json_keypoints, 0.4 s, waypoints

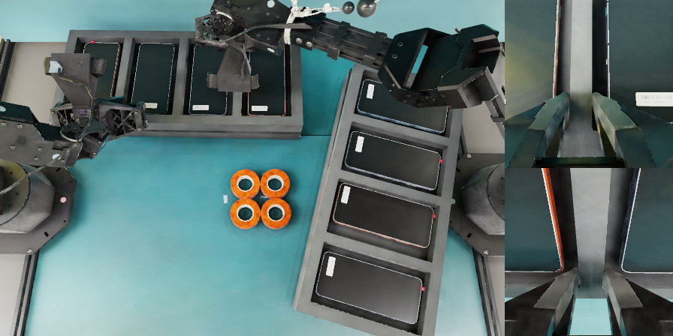R 324 39 81, 35 -1 -94, 0 100 -1, 16. L 181 276 91, 72 0 -70, 0 -100 -1, 16. Camera -136 5 694, 29 1 -96, 0 -100 -1
{"right": {"points": [282.2, 40.3, 193.4, 323.8, 20.8, 81.1, 323.8, 57.3, 80.7]}, "left": {"points": [95.2, 275.4, 175.2, 181.0, 257.6, 91.3, 181.0, 293.9, 91.5]}}

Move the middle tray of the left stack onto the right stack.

{"right": {"points": [283.5, 38.5, 204.6, 327.1, 29.3, 92.7, 327.2, 49.3, 92.9]}, "left": {"points": [95.5, 274.3, 178.3, 182.0, 264.1, 95.3, 182.0, 284.1, 95.2]}}
